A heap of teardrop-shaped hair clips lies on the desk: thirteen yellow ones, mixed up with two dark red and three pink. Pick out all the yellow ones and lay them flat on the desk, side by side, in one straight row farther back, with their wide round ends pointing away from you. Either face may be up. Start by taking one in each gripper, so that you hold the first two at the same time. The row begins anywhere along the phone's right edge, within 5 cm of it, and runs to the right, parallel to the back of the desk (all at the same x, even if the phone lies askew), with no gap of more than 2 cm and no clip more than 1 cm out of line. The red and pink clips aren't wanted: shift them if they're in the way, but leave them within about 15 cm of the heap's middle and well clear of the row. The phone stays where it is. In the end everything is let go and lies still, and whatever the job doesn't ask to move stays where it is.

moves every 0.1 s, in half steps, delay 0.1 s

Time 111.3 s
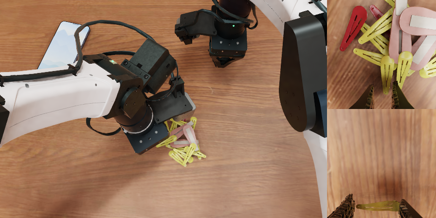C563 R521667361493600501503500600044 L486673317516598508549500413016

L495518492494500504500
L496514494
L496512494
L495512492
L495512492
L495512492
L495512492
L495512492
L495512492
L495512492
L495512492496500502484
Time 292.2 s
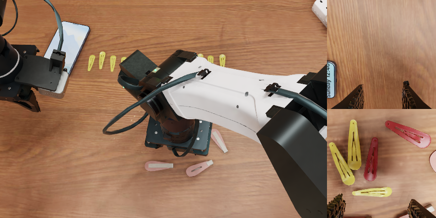C563 R499670312502600506599499484062 L432653328517598495483498401036

R488470505507504507500
R488470505507502507500
R488470505507502507500
R490474505507502507500
R494482502504502506500
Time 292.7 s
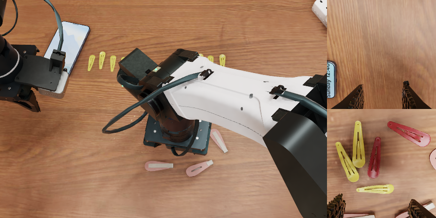C563 R497668313500600508599502483062 L432653328517598495483498401036

R498494500
hold
hold
hold
hold
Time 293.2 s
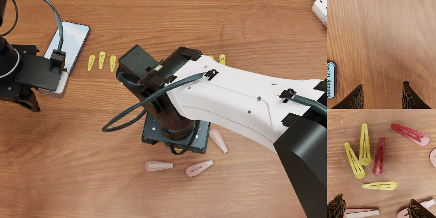C563 R497666313499600509598503482062 L432653328517598495483498401036

hold
hold
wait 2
R497510508500496498494
R495520514500494498494
R495522516500494498500
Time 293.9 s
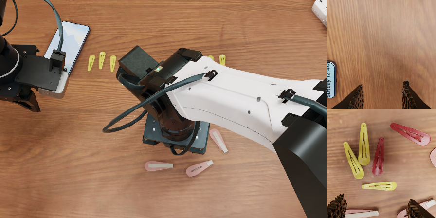C563 R497667313498599510598504482057 L432653328517598496483498401036

R501530510498494496500
R504534506495496492500
R508536501493496491500
R510532501493498491500
R508524503495498492500
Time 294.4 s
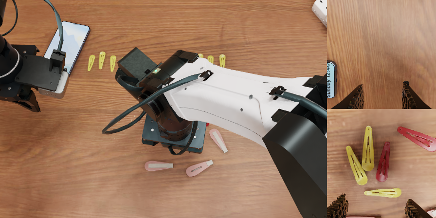C563 R496670314499600509599503484057 L432653328517598496483498401036

R506518505496498494500
R506518505496498494500
R506518505496498494500
R502512506
R498502506
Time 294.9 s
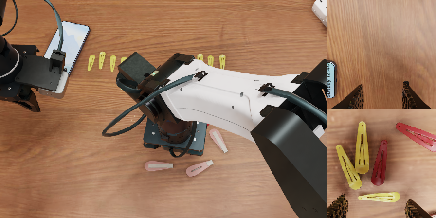C563 R497673313501600506599500485057 L432653328517598496483498401036

R498502506
R502508502500500498500
R506514498496500496500
R506514498
R504508500
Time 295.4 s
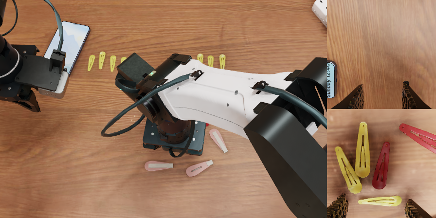C563 R497674313502600506599499486057 L432653328517598496483498401036

R502502502
R504502502
R502502502
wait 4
R502502500500500498479
R502502500500500498479
R502502500500500500490
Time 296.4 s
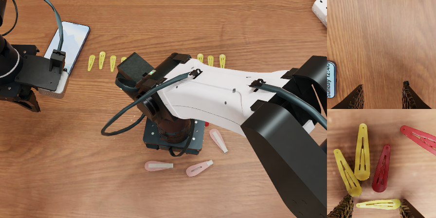C563 R496674314501600505599499486044 L432653328517598496483498401036

R504502500500500498493
R504502498500500498493
R504502498500500498493
R496480504506500503490
R491458511511500509490
R491434511515500513490
R491412513517500517490
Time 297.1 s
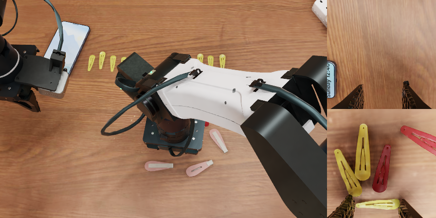C563 R496673314500600506599501486044 L432653328517598496483498401036

R493422511517500515490
R497448506511500509490
R500472500506500505490
R500478500
R500478500
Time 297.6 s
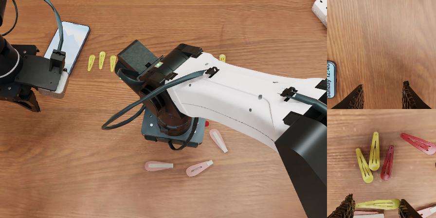C563 R495665315496599511599506486044 L432653328517598496483498401036

R500478498
R502482498
R502490498
R504498496
R504504496
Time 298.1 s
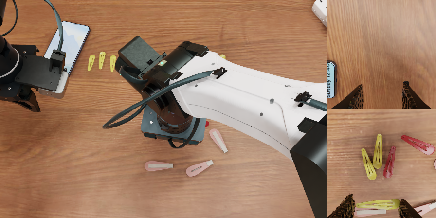C563 R495663316494599514599508486044 L432653328517598496483498401036

R502502498
hold
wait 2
R499494510502484498490
R497488518502468498490
R493482535506456498490
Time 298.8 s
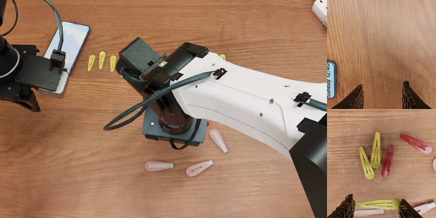C563 R496663315495599513599506491044 L432653328517598496483498401036

R486474547508448499490
R480480556508444501490
R480492556506440500490
R482506556502440498490
R480512554502438498490
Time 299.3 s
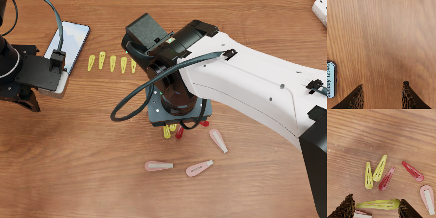C563 R496658324492598516597504522044 L432653328517598496483498401036

R479512558502438500490
R479510560502438502490
R477508562502438502490
R477510560500438502490
R475510562502438504490
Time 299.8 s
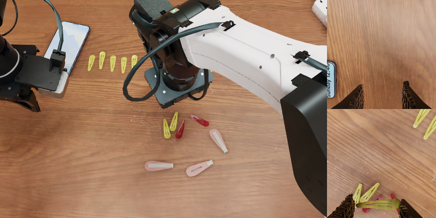C563 R496658336489598516584501554044 L432653328517598496483498401036

R477512562502438506490
R477512560502438506490
R477514560500438506490
R475514556500438506490
R475514556503438508490
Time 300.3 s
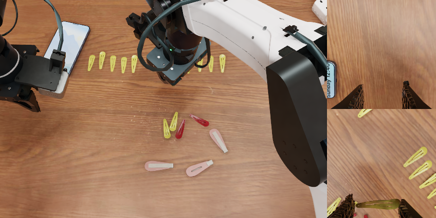C563 R495658348484598513561500579044 L432653328517598496483498401036

R474514554503438508490
R476514552503438510490
R478526544501442510490
R479534536501448510490
R478538526499454510490
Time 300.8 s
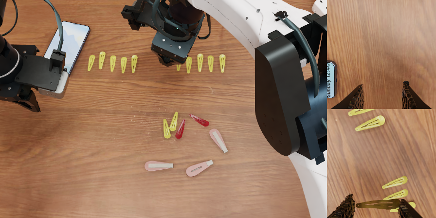C563 R494659358479597509531498595044 L432653328517598496483498401036

R479532516497466508490
R481530514497472508490
R481528514499476510490
R483532515499478510490
R485534515497478508490
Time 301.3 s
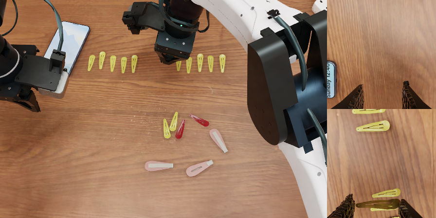C563 R493662360477597506514498599044 L432653328517598496483498401036

R483534515497478508490
R485532511497480508490
R485528507497486508490
R486522505495490508490
R486520503495494508490
